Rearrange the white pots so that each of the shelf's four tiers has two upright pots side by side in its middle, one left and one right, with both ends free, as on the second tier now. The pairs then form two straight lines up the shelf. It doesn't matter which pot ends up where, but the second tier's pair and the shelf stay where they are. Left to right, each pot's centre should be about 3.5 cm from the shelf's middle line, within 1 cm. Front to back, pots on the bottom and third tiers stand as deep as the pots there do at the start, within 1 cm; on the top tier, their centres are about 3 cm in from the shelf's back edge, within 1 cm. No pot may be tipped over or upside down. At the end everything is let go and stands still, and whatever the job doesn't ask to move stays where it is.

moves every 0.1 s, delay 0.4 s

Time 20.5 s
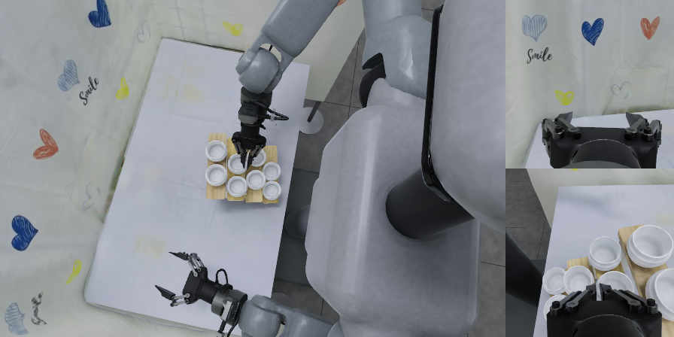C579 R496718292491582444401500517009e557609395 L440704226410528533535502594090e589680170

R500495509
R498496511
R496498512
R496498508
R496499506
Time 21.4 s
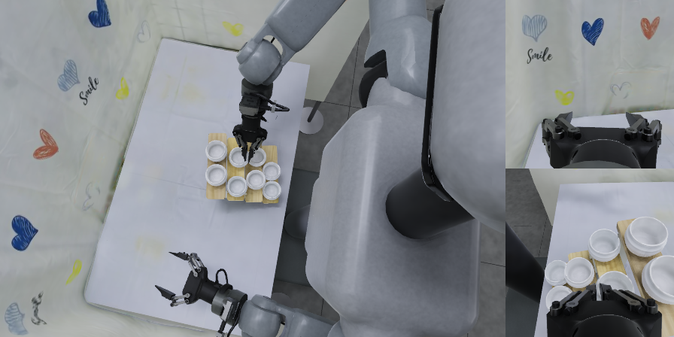C579 R497717297491582444401501517009e564611395 L440704226410528533535502594090e589680170

R496503500
R498502499500500500518
R500500499500500500518
R500500500501500500515
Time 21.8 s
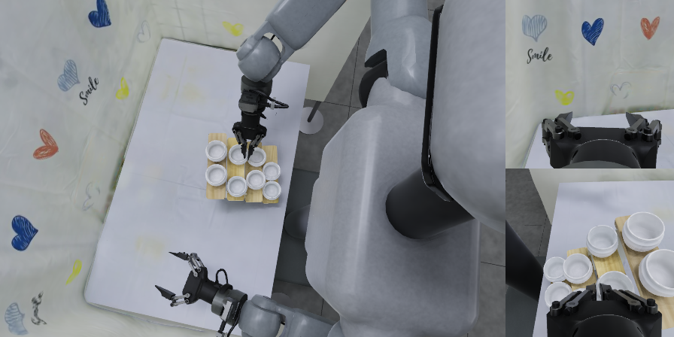C579 R496717300491582444401501517009e566612395 L440704226410528533535502594090e589680170

R500500500500500500505
hold
hold
hold
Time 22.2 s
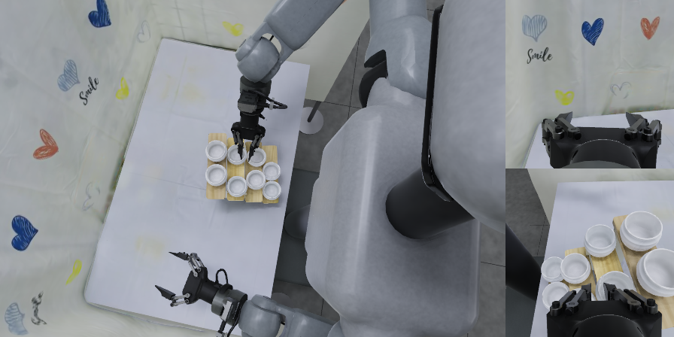C579 R495718300491582444402500517024e565612395 L440704226410528533535502594090e589680170

hold
R502485510
R503470520
R494470506
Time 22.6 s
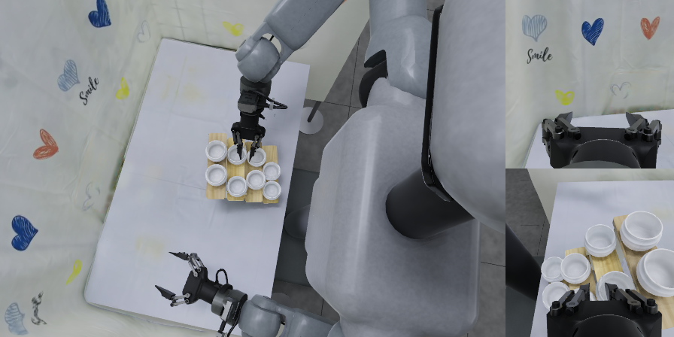C579 R495718299491582444401500517026e566612395 L440704226410528533535502594090e589680170

R491479490500502503500
R498490474
R499495469
R504499470
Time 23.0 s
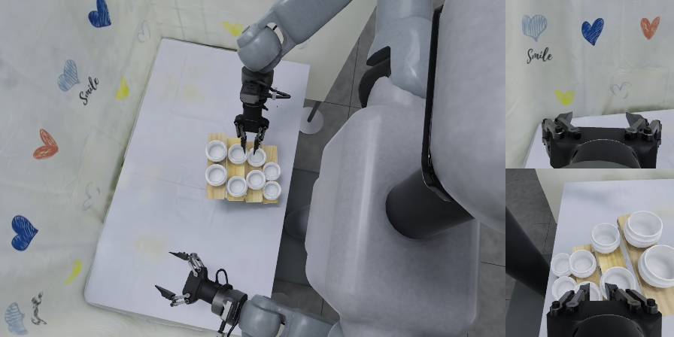C579 R498712303493583444401502516026e573615394 L440704226410528533535502594090e589680170

R505501482
R504501486
R501500485
R502500485
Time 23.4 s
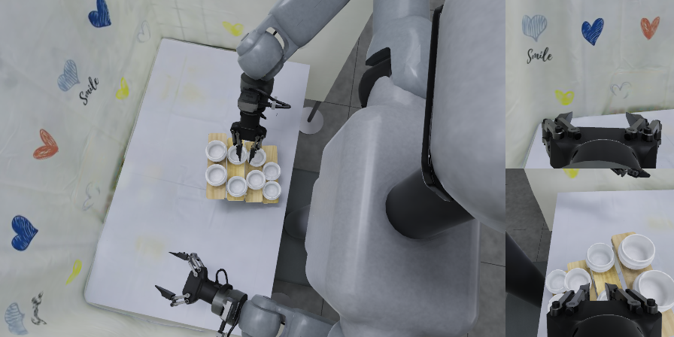C579 R495708294489582444402500519026e567612395 L440704226410528533535502594090e589680170

R502500487
R501500490
R501499491
R501499492
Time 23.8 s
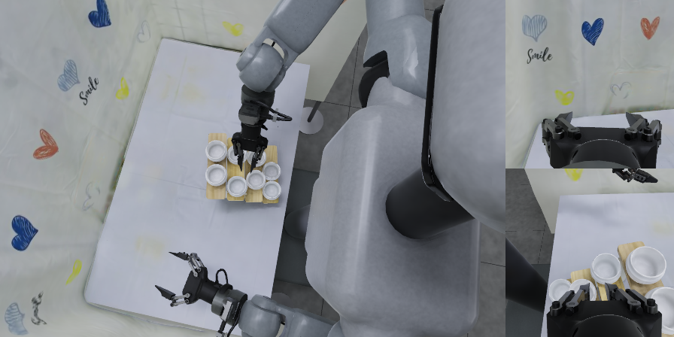C579 R496708289490582444402500518026e560609395 L440704226410528533535502594090e589680170

R501499492e486490497
R501500493e486488497
R500500494
R500499496
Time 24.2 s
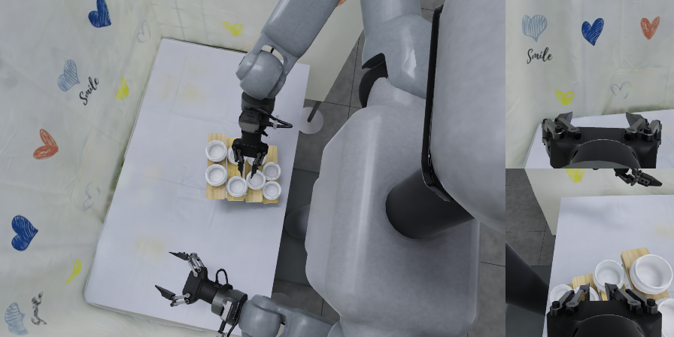C579 R497708285491583444402501518026e554606394 L440704226410528533535502594090e589680170

R500499498
hold
hold
R499508493
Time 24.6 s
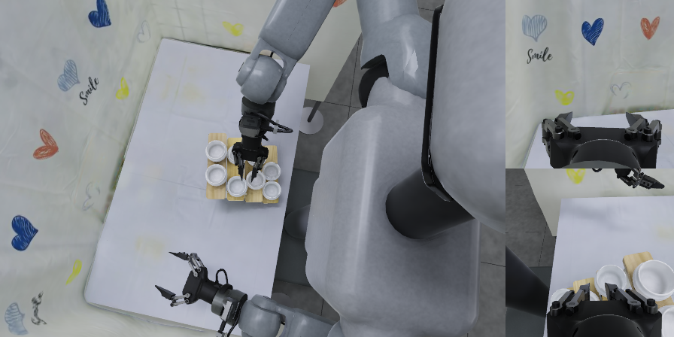C579 R497708282491583444402501518026e549604393 L440704226410528533535502594090e589680170

R498518486
R501521485
R502519487
R501513490500500500487
R501509493500500500487
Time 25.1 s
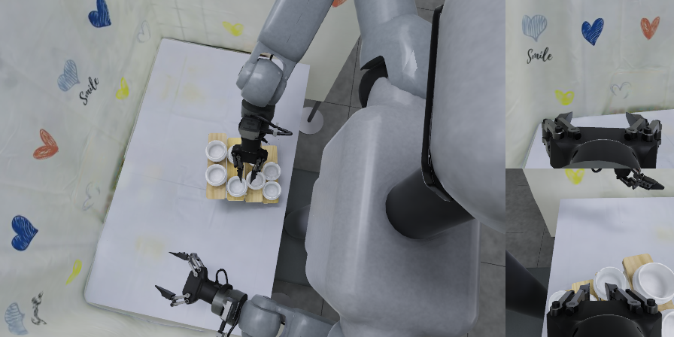C579 R496710280490582444402500518026e546603393 L440704226410528533535502594090e589680170

R501504496499499499477e489496496
R500502498500500500484e493494497
R499501501501500500492
R500501502501500500492
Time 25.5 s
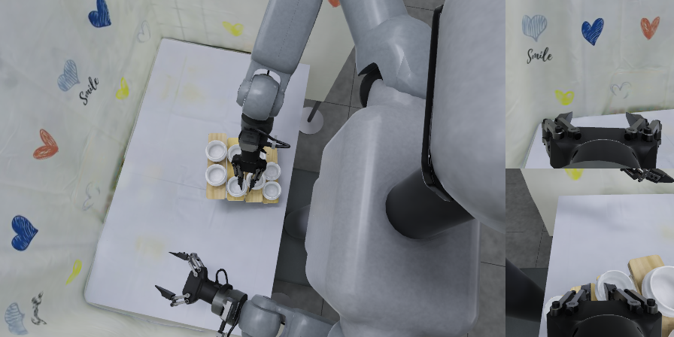C579 R496717276490583445402500518020e535604390 L440704226410528533535502594090e589680170

R500501502500500500492
R501498503
R502495504
R500495508
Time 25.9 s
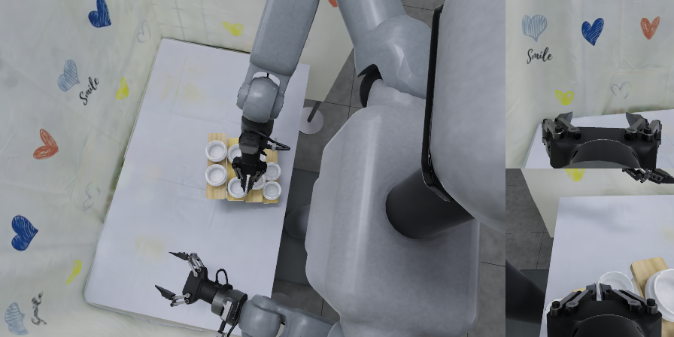C579 R496717275490582444402500518009e533603389 L440704226410528533535502594090e589680170

R499497511
R497498511
R497498507e507495501
R496499506e503495500
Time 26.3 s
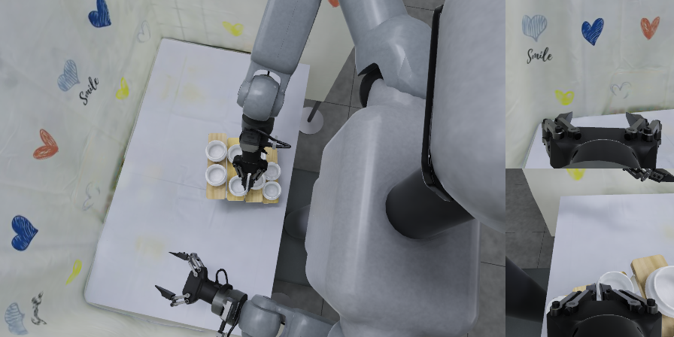C579 R497717276491582444402501517009e535603390 L440704226410528533535502594090e589680170

R497500506
R497501506
R497500504
R497501502
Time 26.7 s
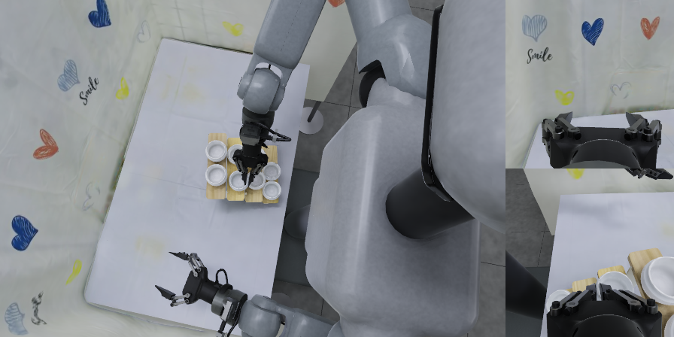C579 R497716280491582444402501518009e539602391 L440704226410528533535502594090e589680170

R497503499
R498502499500500500518
R500500499500499500518
R499500500500500500515
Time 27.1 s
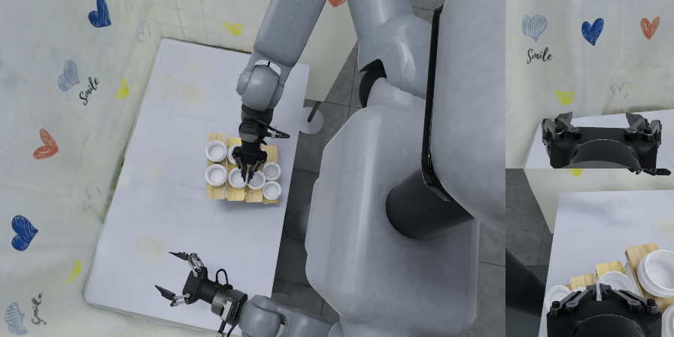C579 R496717282491582444402501518009e540602391 L440704226410528533535502594090e589680170

R499499499500500500505
hold
hold
hold
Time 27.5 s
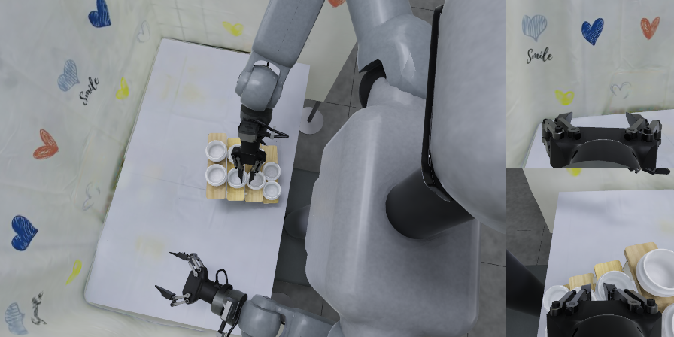C579 R496718282491582444402501518024e539602391 L440704226410528533535502594090e589680170

hold
R502485509
R504470520
R504472517
R506481509499502503500
R518499507
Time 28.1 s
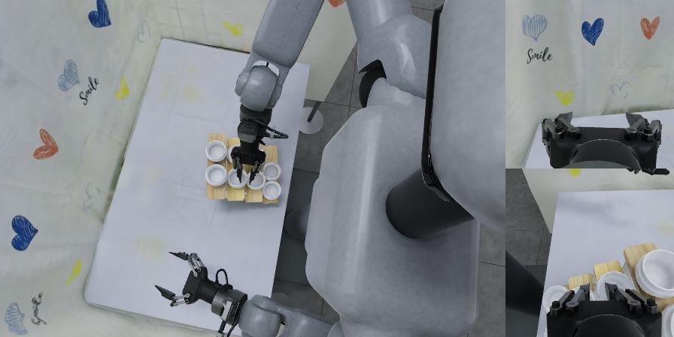C579 R495717282490582444402501518026e539601391 L440704226410528533535502594090e589680170

R523513508
R528519508
R517511503498502499500
R514511501497503499500
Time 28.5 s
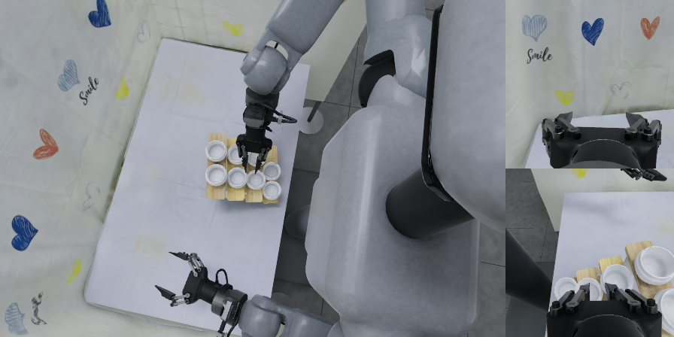C579 R500709289491583445401500516026e560605394 L440704226410528533535502594090e589680170

R520519507
R525521505498502499500e554533482
R516514502498503499500
R512512502
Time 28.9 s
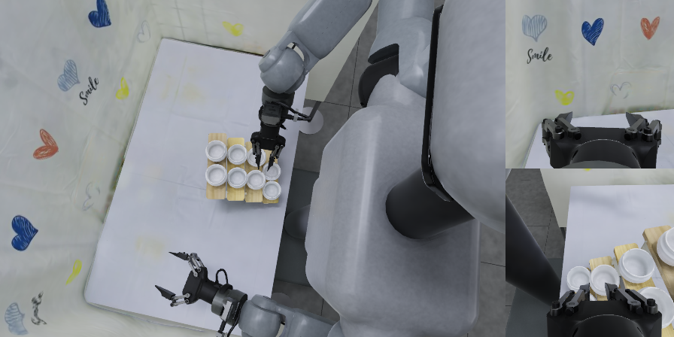C579 R509715292491583445401500516026e578617393 L440704226410528533535502594090e589680170

R511513504
R512513504
R510511503
R508509502
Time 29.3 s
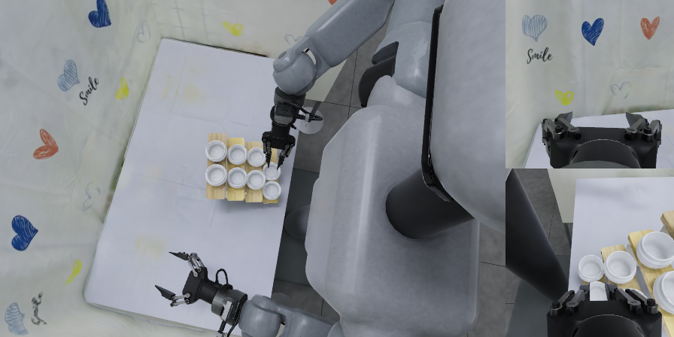C579 R516722294491583444401500517026e592627389 L440704226410528533535502594090e589680170

R506507502
R506506501
R505506501
R505506501
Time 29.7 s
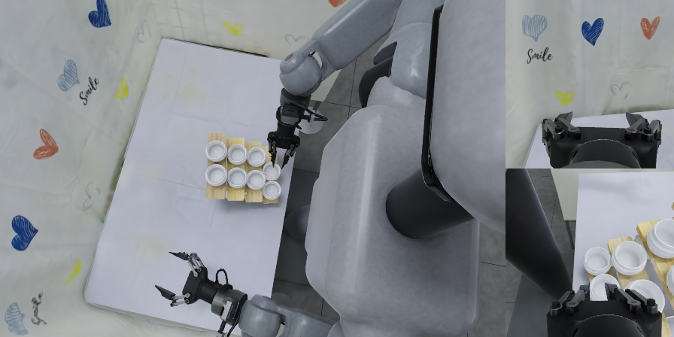C579 R520726296490582444401500517026e597628387 L440704226410528533535502594090e589680170

R505506501
R505504500
R503502500
hold
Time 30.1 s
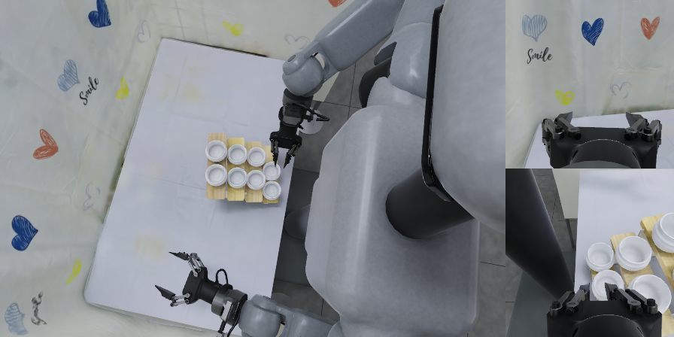C579 R522729296490582444402500517026e599628386 L440704226410528533535502594090e589680170

hold
hold
R500510494
R499520489
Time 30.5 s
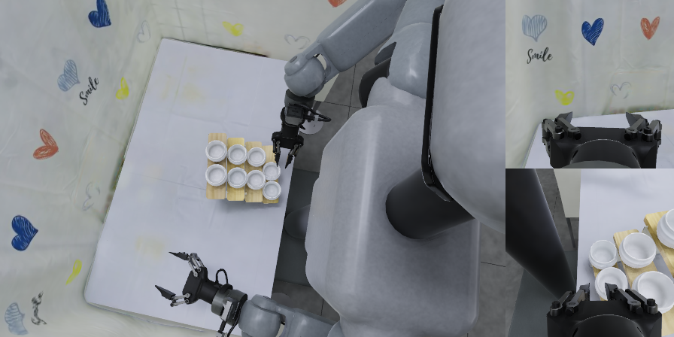C579 R523730297490582444402501518026e600628385 L440704226410528533535502594090e589680170

R501522488
R499518490
R496512493500499501487
R495507493500500501487e520531484
R497503496500500500477e519524486
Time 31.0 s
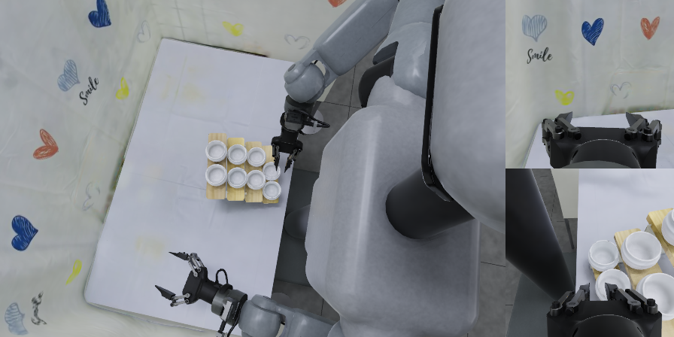C579 R523734294489582444402500519026e595628387 L440704226410528533535502594090e589680170

R494499495498502501484
R496499500500501501491
R498499500500501500491
R499499500500500500491
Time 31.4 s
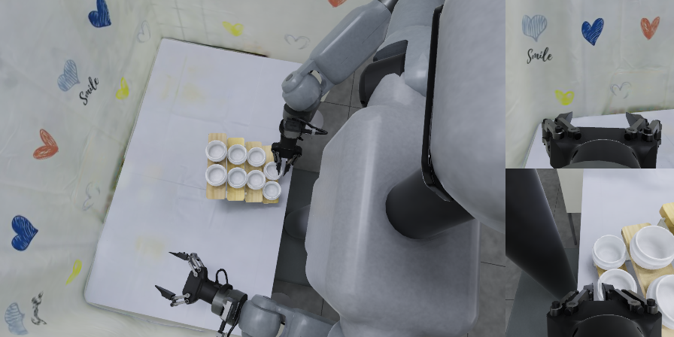C579 R524740291492583445401501516013e594636386 L440704226410528533535502594090e589680170

R500497501
R501494503
R502495510e509490499
R502498515e510490498
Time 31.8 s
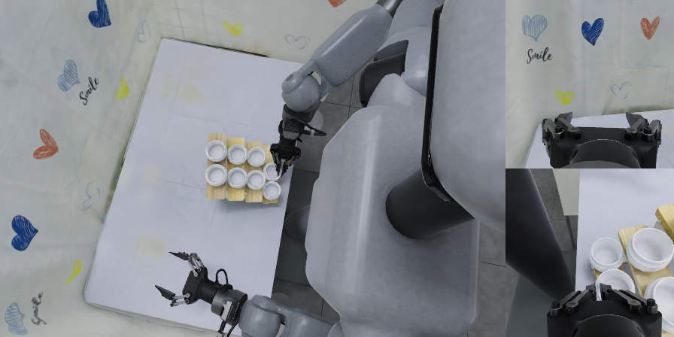C579 R523740291490583444402501518010e596639384 L440704226410528533535502594090e589680170

R501501516
R502501511
R502502509
R501502508
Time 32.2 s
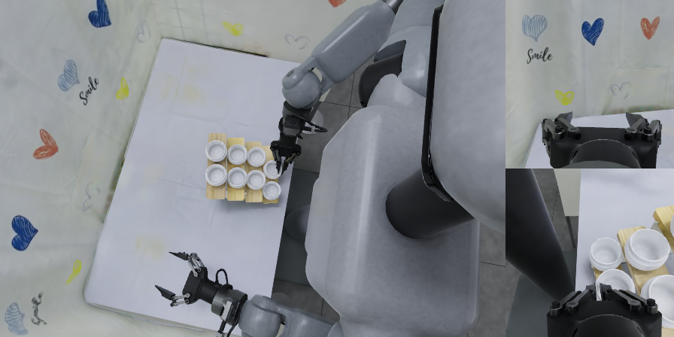C579 R523738293490582444401500517010e597636385 L440704226410528533535502594090e589680170

R500502508
R500502507
R500501505
R500503502
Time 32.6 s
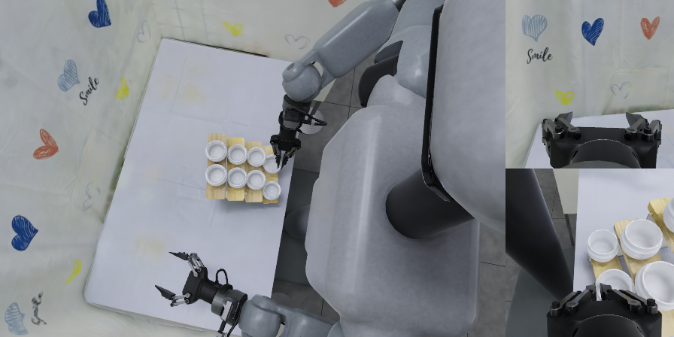C579 R523739297490582444402500518010e599634384 L440704226410528533535502594090e589680170

R500505500
R500503499500500500518
R499500500500500500518
R500500500500500500515
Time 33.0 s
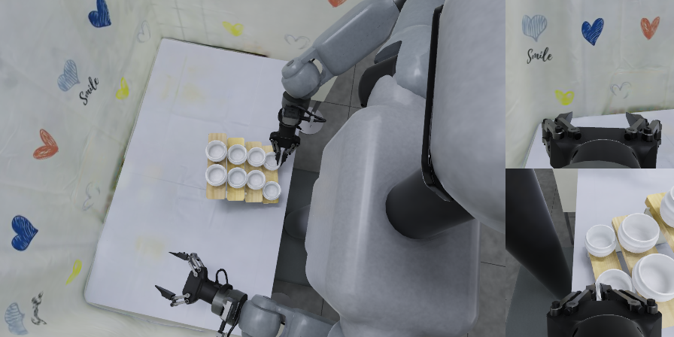C579 R522739300490582444402500518010e600633384 L440704226410528533535502594090e589680170

hold
hold
hold
R502485510
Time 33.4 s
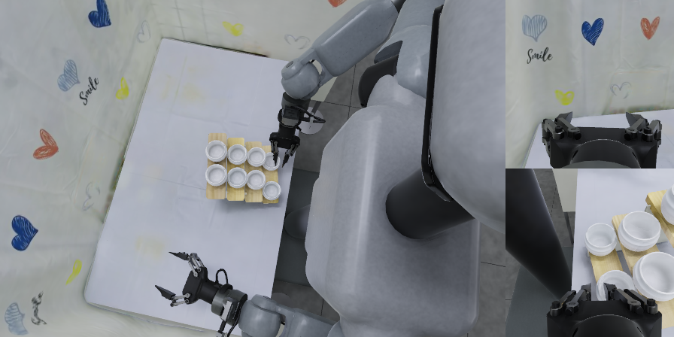C579 R522740299490582444402500518024e599633384 L440704226410528533535502594090e589680170

R504470520
R504475508
R502486491
R502492474
R502496467
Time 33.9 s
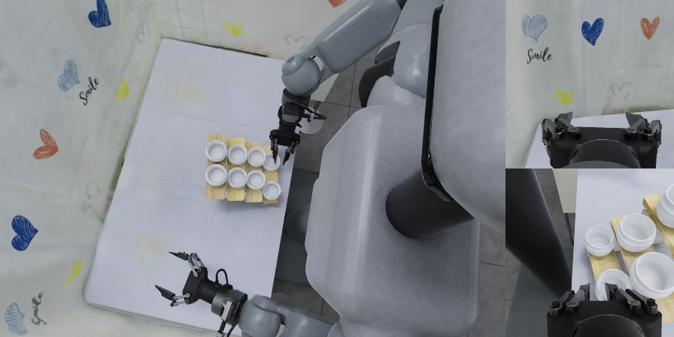C579 R522738301490582444402500518026e600632384 L440704226410528533535502594090e589680170

R503497468
R503498481
R501499485
R500500485
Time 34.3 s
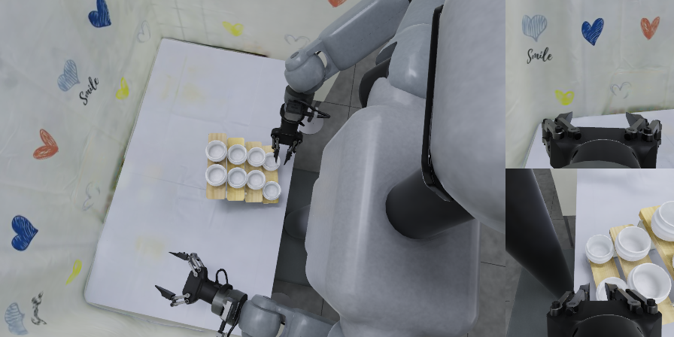C579 R523731298489583445402500519026e603629384 L440704226410528533535502594090e589680170

R501499484
R500499487
R499499490
R499499491
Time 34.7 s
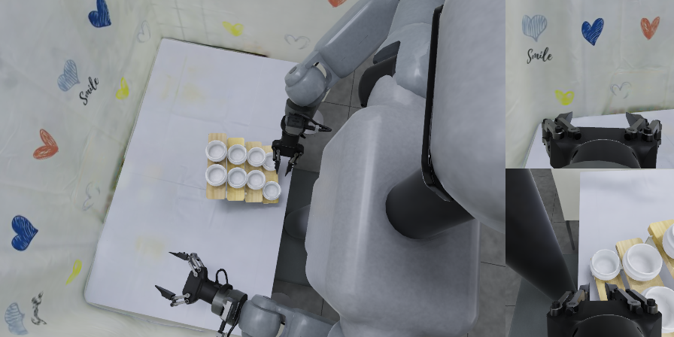C579 R523730291490583444402500519026e595630387 L440704226410528533535502594090e589680170

R500499491e514522488
R500499491e517525486
R497498490
R498499492
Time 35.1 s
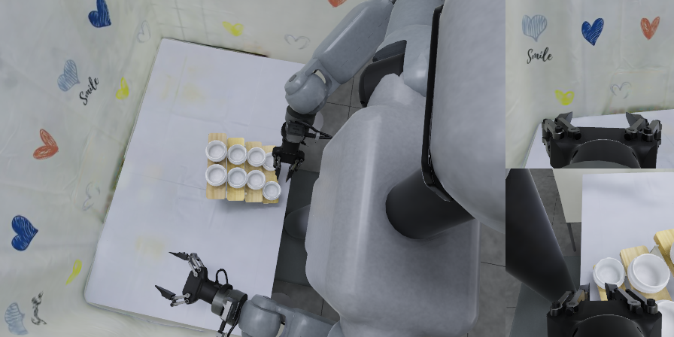C579 R523731285490583445402500518026e593635387 L440704226410528533535502594090e589680170

R500499495e508513491
R500499497e508510492
R498499498
hold
